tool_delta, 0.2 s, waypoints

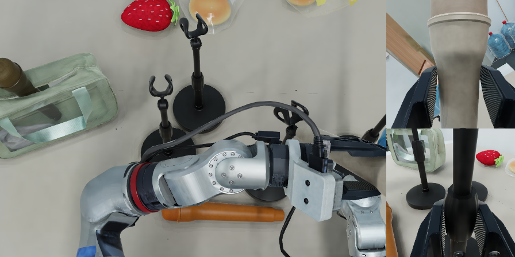R 139 783 284, -82 11 56, 57 4 82, 24. L 217 512 161, 100 -3 -8, -4 63 -78, 38. Camera 903, 0 92 38, 100 0 0

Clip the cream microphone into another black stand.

R502502498499501500476 L505487501504504505462
